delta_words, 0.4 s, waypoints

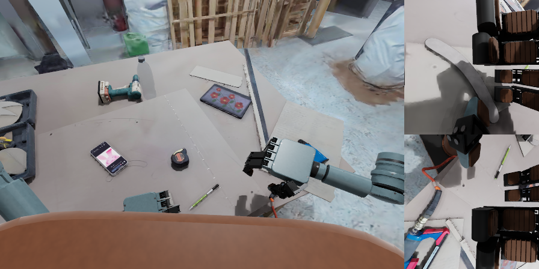R 204 544 258, 2 100 2, 62 0 -79, 58, tips -74 -68 112, -85 -135 118, -63 -150 116, -14 -81 61, 5 -92 52. L -99 675 170, -1 96 28, 82 -15 55, 24, tips -68 81 100, -71 113 107, -49 126 108, -12 82 61, 8 92 53. Base. Camera 687, 2 79 61, 100 -3 0

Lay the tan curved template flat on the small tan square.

R right 0 tipaway 0 open 2t500500500m500500500r500500501l500500501 L left 3 up 24 away 1 tipaway 0 open 48t495492508i490525508m491524506r500500500l500500500
